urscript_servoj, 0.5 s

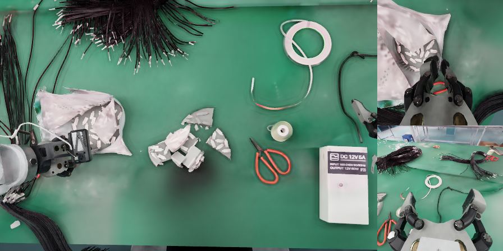R joints -98 -75 114 -113 -64 -30 29, 460 -343 175, 94 25 -25, 26 -97 0, 120. L joints 14 -15 18 -100 56 -32 -5, 339 300 39, 18 -48 -86, -98 -18 -10, 6. Camera 301 4 874, 13 5 -99, 1 -100 -5
servoj([-1.7094, -1.3119, 1.9857, -1.9755, -1.1173, -0.5167, 0.4986]) # right
rq_move(0) # right
servoj([0.2458, -0.2562, 0.3218, -1.7386, 0.9709, -0.5579, -0.0914]) # left
rq_move(242) # left

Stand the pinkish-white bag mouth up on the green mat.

servoj([0.2456, -0.2603, 0.3236, -1.7312, 0.9800, -0.5685, -0.0783]) # left
rq_move(160) # left
